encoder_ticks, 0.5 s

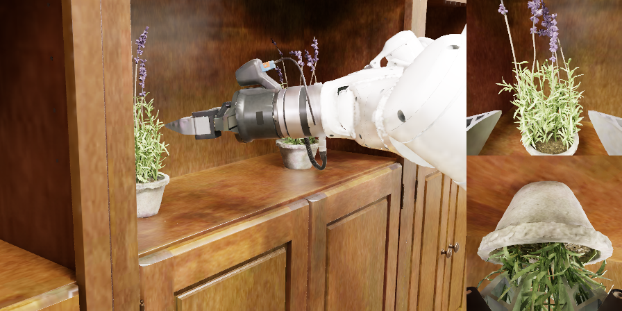R joints 111 76 -79 -81 158 -39 -57, 621 -224 77, 69 40 -60, -50 87 1, 21. L joints 75 -49 -37 -113 -42 0 73, 532 225 158, 94 33 -12, 33 -94 1, 85. Camera -91 884 284, 61 -76 -19, -78 -63 0
3312,2918,1152,1121,3850,1604,1401,21,2900,1490,1623,764,1570,2042,2878,85

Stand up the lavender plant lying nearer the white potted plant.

3318,2928,1167,1120,3832,1612,1391,0,2900,1490,1623,764,1570,2042,2878,87
